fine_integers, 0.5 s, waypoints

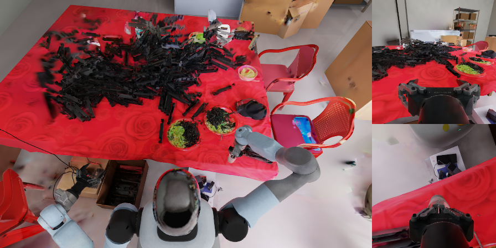R 427 -352 41, 0 0 -100, 50 87 0, 5. L 298 447 213, 89 -37 -27, -38 -92 0, 104. Camera -90 -8 1246, 55 -2 -84, 0 -100 3
42745,-35184,4142,-8072,-30329,68,453,29834,44682,21325,22887,-4592,17325,10360

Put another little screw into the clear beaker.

42806,-35160,6741,-8039,-30345,56,1953,29834,44682,21325,22887,-4592,17325,10360
